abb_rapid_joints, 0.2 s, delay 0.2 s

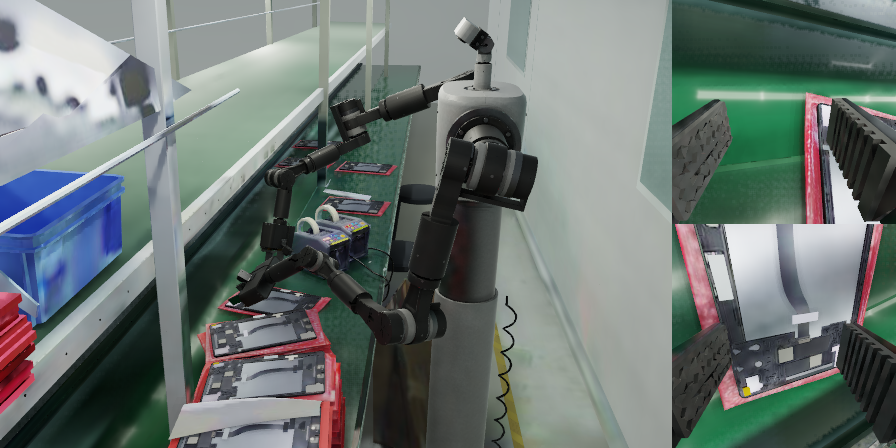R joints -23 83 4 -53 83 58 -120, 588 -76 91, 10 36 -93, 27 89 37, 56. L joints -101 -89 143 -89 26 50 -64, 644 118 95, 77 -29 -57, -15 -95 28, 50. Camera 125 1767 930, 13 -93 -34, -99 -14 0
T_ROB_R: MoveAbsJ [-22.9,82.5,4.0,-53.2,82.6,58.5,-120.3], vmax, fine, tool0;
T_ROB_R: g_MoveTo 56.1;
T_ROB_L: MoveAbsJ [-101.2,-88.9,143.1,-88.9,25.8,50.0,-64.4], vmax, fine, tool0;
T_ROB_L: g_MoveTo 49.7;

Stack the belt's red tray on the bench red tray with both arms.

T_ROB_R: MoveAbsJ [-23.6,82.3,4.2,-53.6,81.3,58.7,-119.8], vmax, fine, tool0;
T_ROB_R: g_MoveTo 59.8;
T_ROB_L: MoveAbsJ [-101.0,-89.1,143.1,-88.8,26.0,50.1,-64.6], vmax, fine, tool0;
T_ROB_L: g_MoveTo 47.8;
